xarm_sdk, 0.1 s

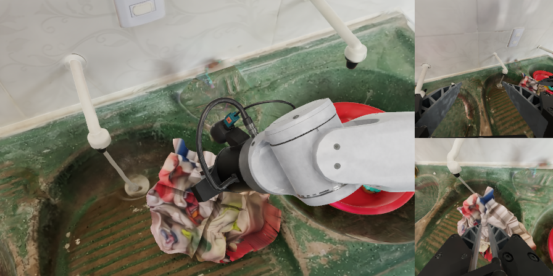R 361 -63 150, 43 32 -85, 30 -93 -20, 9. L 357 288 335, 78 -25 -58, -29 -96 2, 83. Camera 114 36 729, 47 -19 -86, -37 -93 0
right.set_servo_cartesian([360.7, -62.7, 150.3, -166.8, -29.7, 11.4])
right.set_gripper_position(94)
left.set_servo_cartesian([356.6, 288.0, 334.8, 177.7, -54.6, -15.2])
left.set_gripper_position(850)

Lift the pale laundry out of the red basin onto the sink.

right.set_servo_cartesian([355.5, -18.6, 122.6, -168.4, -27.6, 14.6])
right.set_gripper_position(0)
